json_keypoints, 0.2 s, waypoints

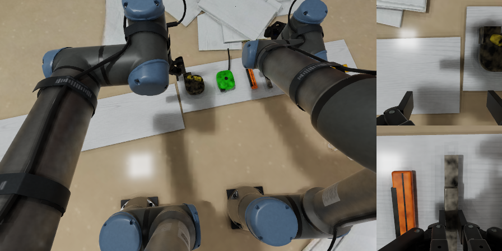R 535 -366 35, 1 0 -100, 10 -100 0, 16. L 457 62 172, 0 0 -100, 11 -99 0, 87. Camera 146 8 761, 24 -2 -97, -10 -100 0
{"right": {"points": [534.4, -366.2, 155.0, 533.2, -348.2, 35.0, 536.7, -383.9, 35.0]}, "left": {"points": [456.4, 61.9, 291.7, 462.9, 8.4, 171.9, 450.7, 114.6, 171.5]}}

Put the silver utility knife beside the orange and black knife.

{"right": {"points": [534.6, -365.3, 146.1, 533.9, -355.3, 26.1, 535.9, -375.2, 26.1]}, "left": {"points": [456.2, 61.8, 291.5, 462.8, 8.1, 171.7, 450.5, 115.0, 171.4]}}
